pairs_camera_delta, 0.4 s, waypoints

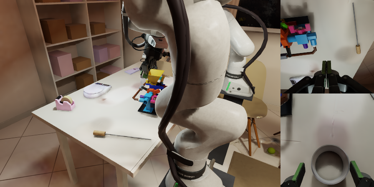R 46 -143 1498, -33 92 -22, -89 -22 41, 86. L 28 -94 923, -21 85 48, -40 37 -84, 0. Camera 642, -1 -88 -48

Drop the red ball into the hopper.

R: position x=-5 y=+17 z=+8 rotation rx=+0.5 ry=-0.1 rz=-0.2 grip=-1 | L: position x=+0 y=+0 z=+0 grip=+1
